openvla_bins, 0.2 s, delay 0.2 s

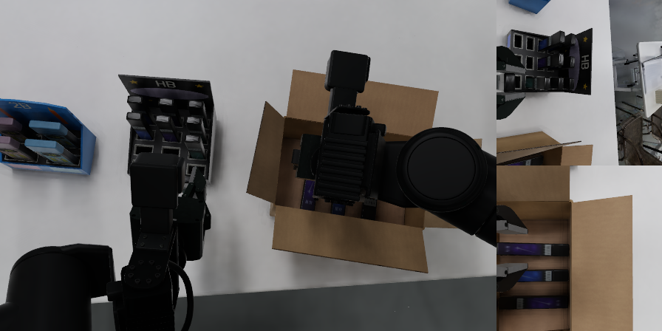R 104 -1 708, 2 5 100, 99 15 -2, 35. L -85 19 638, 5 -52 85, 100 7 -1, 23. Camera 803, 0 -24 -97

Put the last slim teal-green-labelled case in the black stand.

128 130 132 129 129 129 82 128 124 130 128 128 128 24
